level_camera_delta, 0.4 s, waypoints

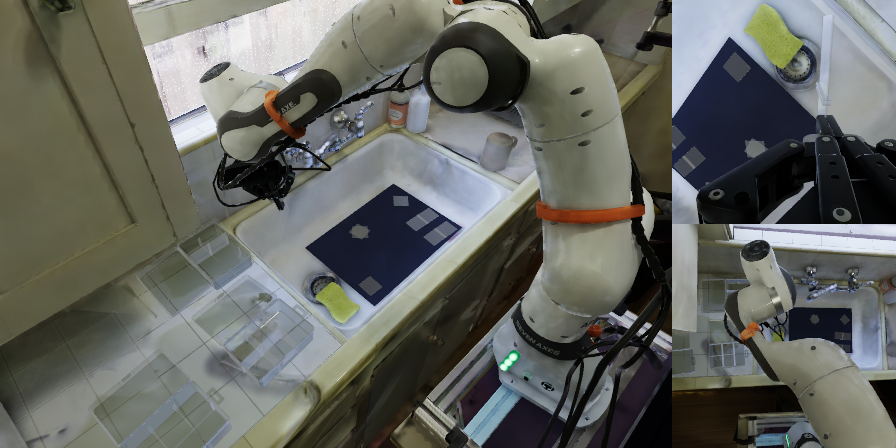R -133 708 737, 26 96 -1, -96 26 8, 1. Camera 868, 0 73 69, 100 0 0

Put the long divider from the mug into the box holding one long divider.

R359529456502514529499
